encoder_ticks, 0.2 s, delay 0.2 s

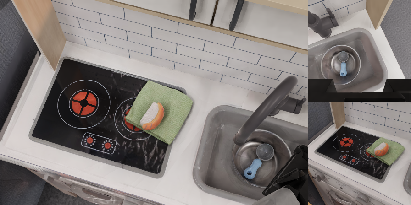R joints -47 118 90 -35 -13 -22, 326 -323 134, 45 -17 -88, -37 -93 -1, 26. Camera 177 -136 812, 34 10 -93, 28 -96 0
1509,3390,3067,1644,1904,1795,26

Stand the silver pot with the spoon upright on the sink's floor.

1510,3383,3068,1647,1904,1797,26
